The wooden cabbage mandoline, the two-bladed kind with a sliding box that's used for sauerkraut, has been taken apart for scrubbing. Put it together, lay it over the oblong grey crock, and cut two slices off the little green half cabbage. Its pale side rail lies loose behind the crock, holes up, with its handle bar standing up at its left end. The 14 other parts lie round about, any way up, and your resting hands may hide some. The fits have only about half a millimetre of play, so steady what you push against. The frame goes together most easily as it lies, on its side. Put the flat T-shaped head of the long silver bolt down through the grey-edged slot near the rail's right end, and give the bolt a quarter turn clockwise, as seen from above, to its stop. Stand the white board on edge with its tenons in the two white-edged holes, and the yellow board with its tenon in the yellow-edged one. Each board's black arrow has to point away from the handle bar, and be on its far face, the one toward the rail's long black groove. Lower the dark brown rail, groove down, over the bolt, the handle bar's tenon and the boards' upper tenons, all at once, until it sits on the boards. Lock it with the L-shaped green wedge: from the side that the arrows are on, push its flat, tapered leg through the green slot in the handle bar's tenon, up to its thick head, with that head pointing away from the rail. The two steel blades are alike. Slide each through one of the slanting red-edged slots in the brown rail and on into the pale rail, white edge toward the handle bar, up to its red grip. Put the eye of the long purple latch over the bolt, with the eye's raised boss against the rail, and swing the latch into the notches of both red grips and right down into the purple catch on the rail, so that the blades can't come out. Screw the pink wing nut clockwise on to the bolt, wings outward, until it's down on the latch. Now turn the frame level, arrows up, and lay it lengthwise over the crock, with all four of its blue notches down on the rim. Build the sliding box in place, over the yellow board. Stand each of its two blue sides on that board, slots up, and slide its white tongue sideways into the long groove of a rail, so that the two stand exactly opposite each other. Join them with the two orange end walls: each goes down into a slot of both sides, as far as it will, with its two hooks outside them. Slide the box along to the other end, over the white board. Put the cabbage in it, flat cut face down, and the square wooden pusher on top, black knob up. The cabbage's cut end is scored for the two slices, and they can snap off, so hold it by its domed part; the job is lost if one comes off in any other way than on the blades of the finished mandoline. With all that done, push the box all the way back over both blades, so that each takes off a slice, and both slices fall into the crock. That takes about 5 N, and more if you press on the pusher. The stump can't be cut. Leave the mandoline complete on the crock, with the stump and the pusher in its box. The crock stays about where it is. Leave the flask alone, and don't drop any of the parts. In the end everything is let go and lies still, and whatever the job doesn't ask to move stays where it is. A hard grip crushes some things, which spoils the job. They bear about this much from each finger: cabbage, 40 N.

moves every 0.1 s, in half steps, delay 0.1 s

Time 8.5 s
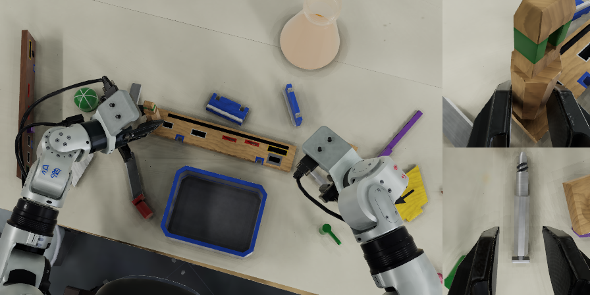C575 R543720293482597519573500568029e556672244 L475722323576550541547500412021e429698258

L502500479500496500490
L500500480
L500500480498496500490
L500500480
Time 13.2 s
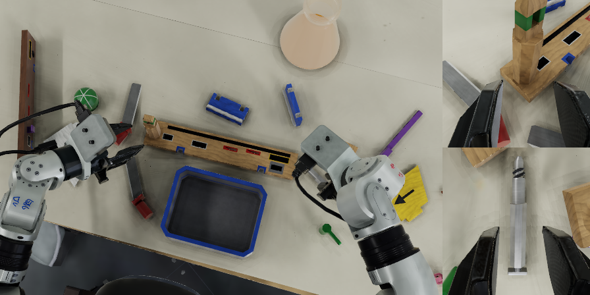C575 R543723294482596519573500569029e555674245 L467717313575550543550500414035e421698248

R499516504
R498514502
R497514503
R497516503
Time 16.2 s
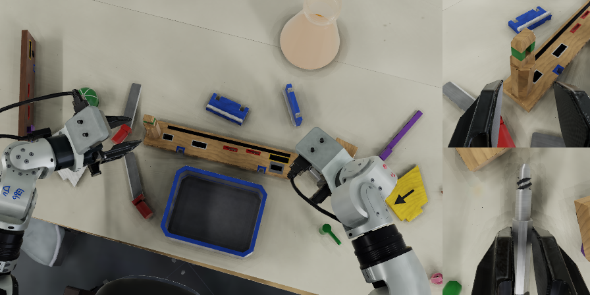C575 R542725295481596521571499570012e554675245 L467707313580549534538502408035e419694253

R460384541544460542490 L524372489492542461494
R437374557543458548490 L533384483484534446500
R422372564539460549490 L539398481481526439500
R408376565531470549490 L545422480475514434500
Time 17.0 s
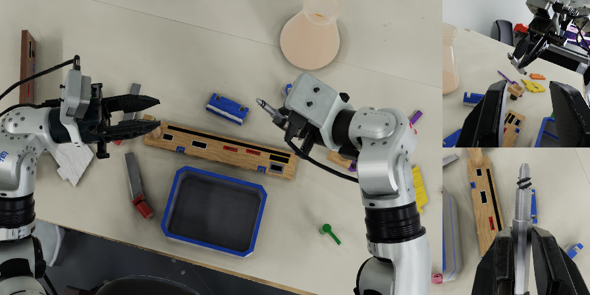C575 R518689313430562536546500589012e550670253 L481677309599489509506472404029e429696261

R402374521508516564490 L547496498491472449500
R409396505514520565490 L536506505501470467500
R419420493521522561490 L529514510507472484500
R442454486524518546490e477574480 L522510506507486496500
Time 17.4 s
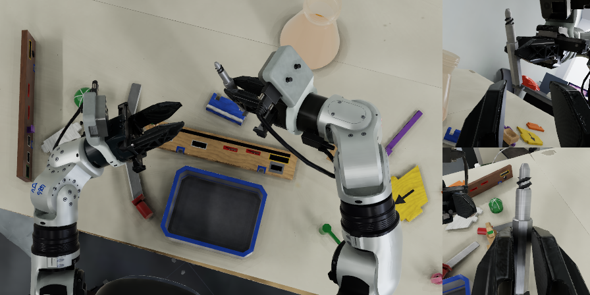C575 R501673317418532547554514583012e544674257 L488678309589463527513463408029e441706252

R458470487527514531490e480562476 L516502499
R476474491522506516490 L511500496
R482476492514498509490 L511498494
R493478495509496504490 L511498494
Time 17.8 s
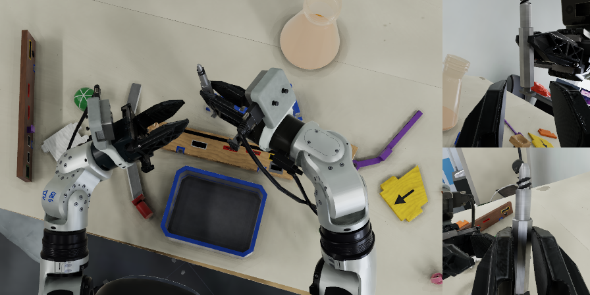C575 R495671316419513558559516579012e540684254 L489679310587462531518465408029e443707250

R492484493505496503490 L511498494
R492486493505496503490 L509498496
R492486493505496503490 L505496497
R492490493 L504496499
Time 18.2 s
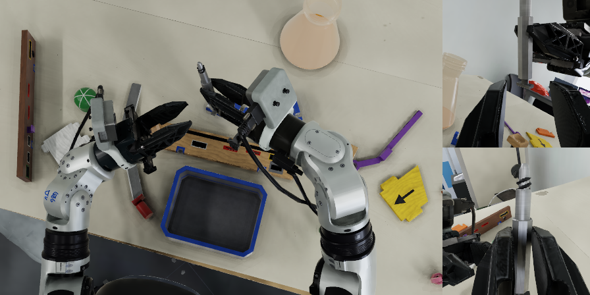C575 R495670316419511558559514579012e540684254 L490679310588462530516465408029e443707250

R495492497
R496496499
hold
hold
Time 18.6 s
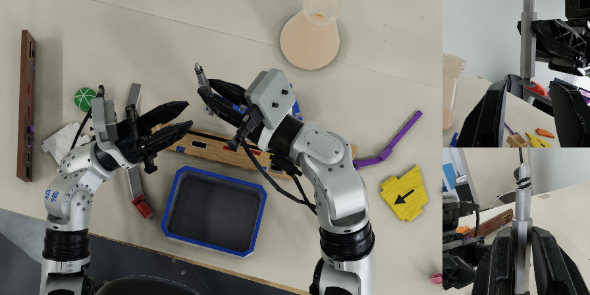C575 R494669316418510557558514580012e540685254 L490679310588462530516465408029e444707251

hold
hold
L513494503
L524488509498502502500
L522490508
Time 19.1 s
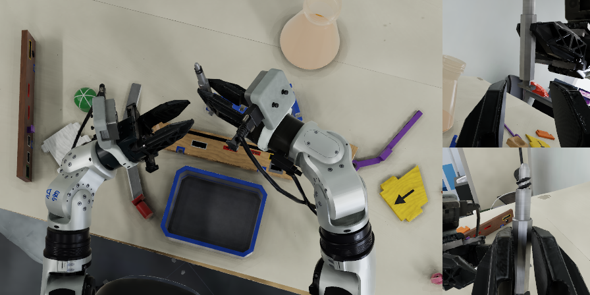C575 R494669316418510557558514580012e540685254 L491677310587461529516465408029e444707251

L520496508
L518498508
L520496508
L518498508
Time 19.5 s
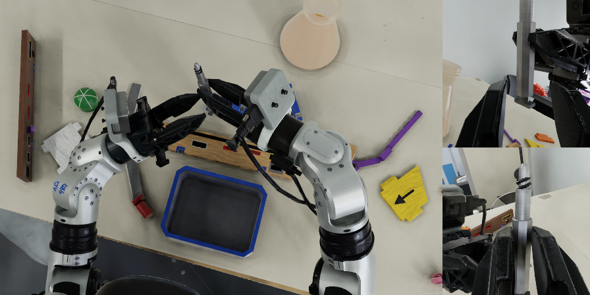C575 R494669316418510557558514580012e540685254 L495675311588462529515466407029e446706254

L514500507
L514500507
L514500507
L513500505
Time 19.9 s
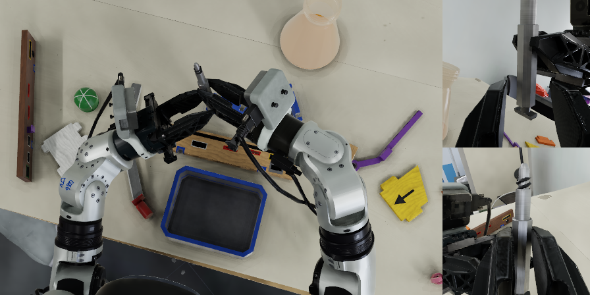C575 R494669316418510557558514581012e540684254 L497674312588462529516466407029e447705255

L507502505498500500471
L505504503498500500471
L502504502500500500485
L502502500500500500488
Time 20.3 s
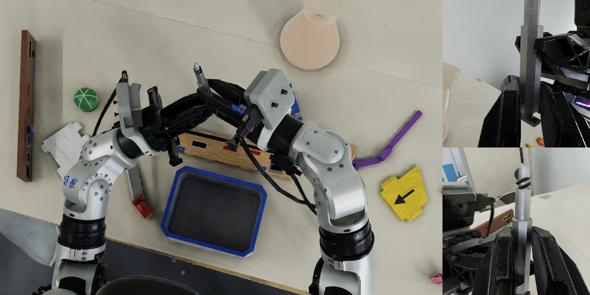C575 R494669316418510557558514581012e540684254 L498674313588463530516465408013e448705255

L502502500500500500488
L502502500500502500488
R500500500500500500516
R500498500500500500516
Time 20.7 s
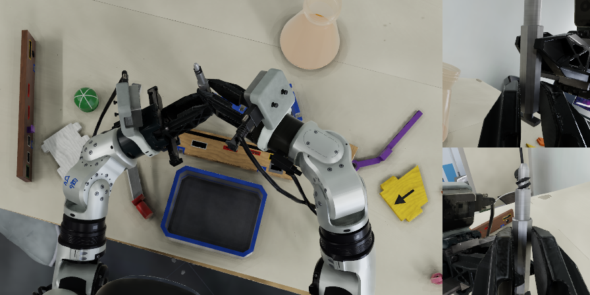C575 R494669316418510557558514581013e540684254 L499674313588462529516465408013e448705255

R509498492498498500512
R517498484
R531496475 L496494489505510505490
R543498470 L493488477512520510490
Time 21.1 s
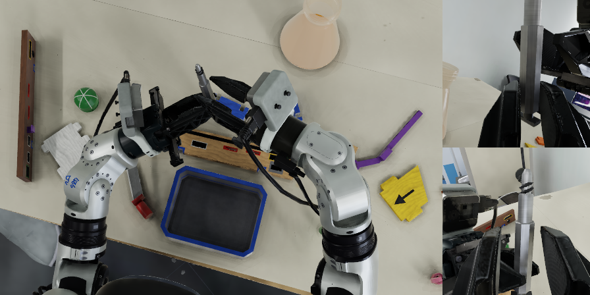C575 R495668314418509556557514581026e542684253 L499674313589463528515466407013e448705256

R546482468506494499500 L488496455529524520490
R546464468514488499500 L483506440541524528490
R546454468528476486500 L482522434550518534490
R548452467535464474500 L482530434555512535490
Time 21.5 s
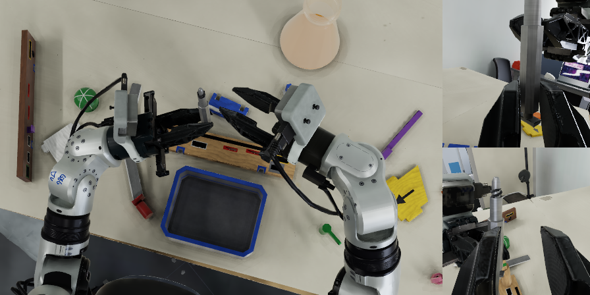C575 R502664309415508552553508585026e547682250 L497675305596473510505483402013e441703257

R545462470539460463500 L485536440556510539490
R537476472537458461500 L488538445556510541490
R531490471534458460500 L495538456552514542490
R529498473534458458500 L501542465548516543490
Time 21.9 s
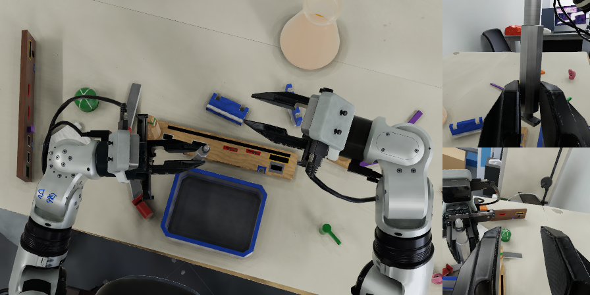C575 R508656303406515531527478594026e552672251 L495682294600496496497515401012e434702255

R525512474534460458500 L511534485539524541490
R521520473534460458500e521414485 L518526500530530536490
R509542467533456462500 L520516518516528525490
R497562468530454469500 L517514523506524517490
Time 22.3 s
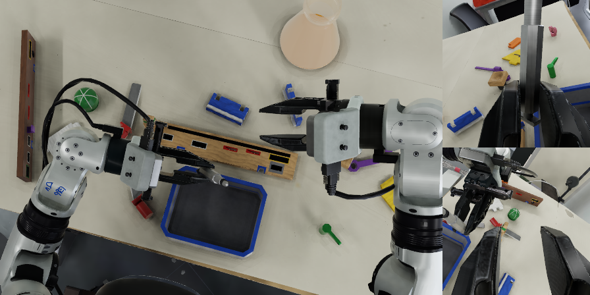C575 R511656298408537512493453588026e553661251 L498686291596521480474535410012e432698261

R481592469524460478500 L508508519500512508490
R475600471523468485500 L501506512
R473584479517482494500 L495502507e486492503
R477564487512490497500 L495496507e484490503
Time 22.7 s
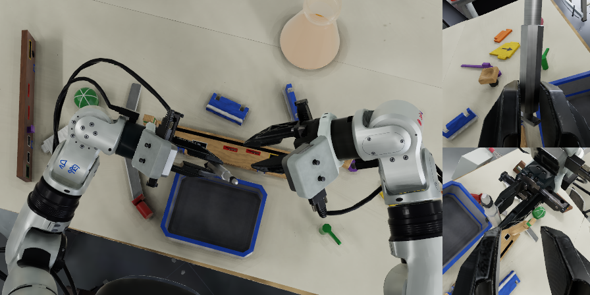C575 R507672292413549497465444575026e554658250 L500689292592527472464534413012e435695267

R489530496506498501500 L495494507
R496512501e500496500 L498490509
R503500503e500490500 L496492509
R505498503 L497494507
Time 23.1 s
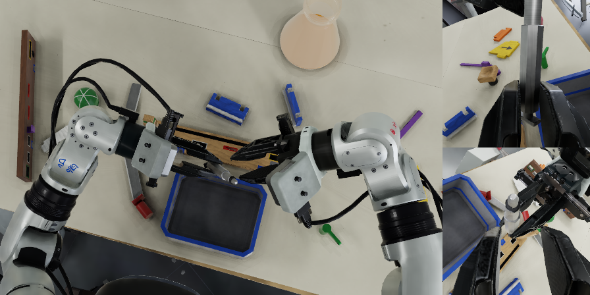C575 R504678291414551495461441571026e554661250 L500689293592527472464534413012e433694267

R508494507 L497496505
R508492507
R505492505
R503496503
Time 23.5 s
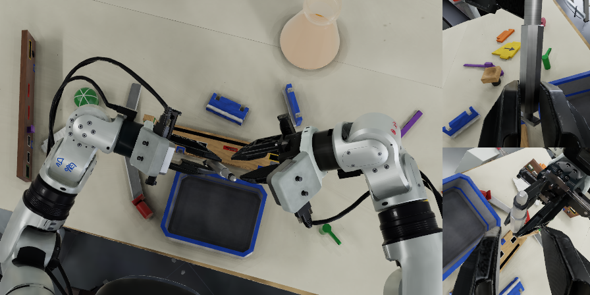C575 R505678291414550496462441571026e554660250 L499688293593526473465534413012e433694267

hold
hold
hold
hold
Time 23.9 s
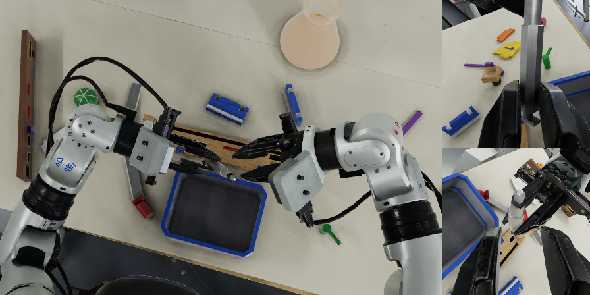C575 R505678291413550496463441572026e555660250 L499688293593526473465534413012e433693267

R489510498500498498500
R480518500
R482522500
R479522498
R481520496
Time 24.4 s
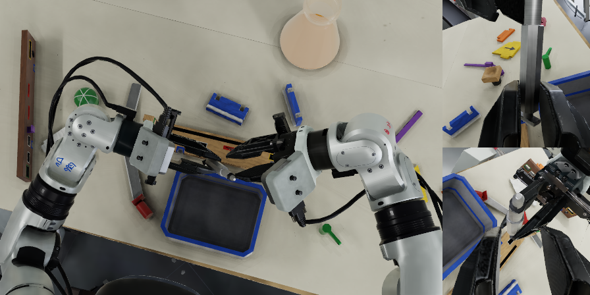C575 R503679292413549497463440571026e554660251 L499688293593526473465534413012e433693267

R479518496
R481518496
R485516497
R485516497
